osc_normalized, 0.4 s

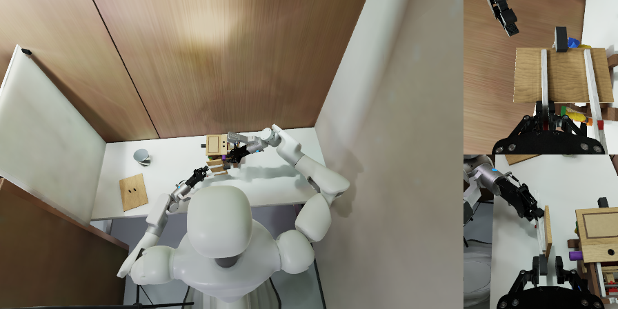R 492 -36 240, 6 75 -66, 99 -10 -3, 22. L 488 89 156, 66 -75 9, -11 -21 -97, 7. Camera -136 -29 1298, 52 -2 -85, -7 -100 -3

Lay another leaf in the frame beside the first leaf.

[0.008, -0.011, -0.005, 0.002, 0.005, -0.004, 0.34, -0.008, -0.062, 0.026, 0.035, -0.090, -0.043, 1.00]
